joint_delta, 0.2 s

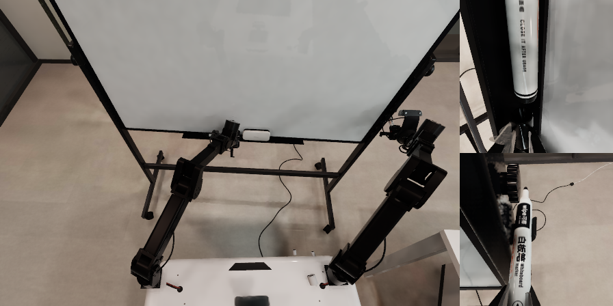R joints -42 133 106 -6 -30 -18, 533 -647 116, 86 -8 -50, -10 -99 -1, 14. L joints -27 164 139 -19 -6 -105, 624 8 -36, 67 -22 -71, 72 -7 69, 15. Camera -127 27 919, 57 1 -82, -1 -100 -2

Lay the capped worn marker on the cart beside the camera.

R455391346539459468486 L485403357565478540485
